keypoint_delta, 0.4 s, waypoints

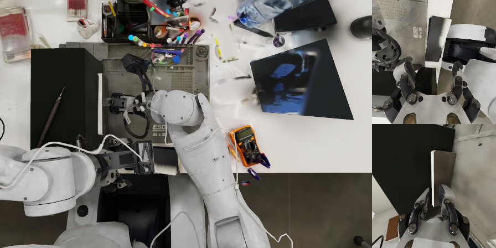R -205 789 94, -86 49 14, 50 87 1, 22. L -142 714 -62, 33 94 4, 12 0 -99, 89. Camera 861, 1 100 4, 100 -1 0

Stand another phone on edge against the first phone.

R634444462499480537509504529 L510543509458507485491506495
